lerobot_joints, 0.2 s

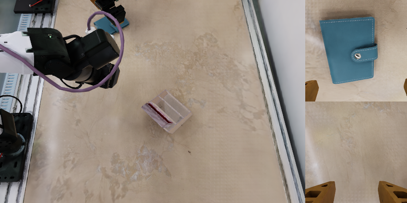R joints 21 79 56 -45 -22 -46, 262 -140 133, 20 47 -86, 94 -34 3, 45. L joints -35 98 67 -57 0 -72, 251 133 73, 3 -1 -100, 59 -81 3, 93. Camera 382 -537 753, 2 44 -90, 100 -3 1
{"right_j1.pos": 20.5, "right_j2.pos": 78.7, "right_j3.pos": 56.0, "right_j4.pos": -45.4, "right_j5.pos": -22.2, "right_j6.pos": -46.4, "right_grip.pos": 48, "left_j1.pos": -34.7, "left_j2.pos": 97.5, "left_j3.pos": 66.9, "left_j4.pos": -57.4, "left_j5.pos": -0.4, "left_j6.pos": -71.9, "left_grip.pos": 100}

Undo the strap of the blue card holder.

{"right_j1.pos": 22.6, "right_j2.pos": 80.5, "right_j3.pos": 59.5, "right_j4.pos": -50.9, "right_j5.pos": -24.4, "right_j6.pos": -50.2, "right_grip.pos": 47, "left_j1.pos": -34.9, "left_j2.pos": 97.7, "left_j3.pos": 67.9, "left_j4.pos": -60.2, "left_j5.pos": 0.4, "left_j6.pos": -72.1, "left_grip.pos": 100}
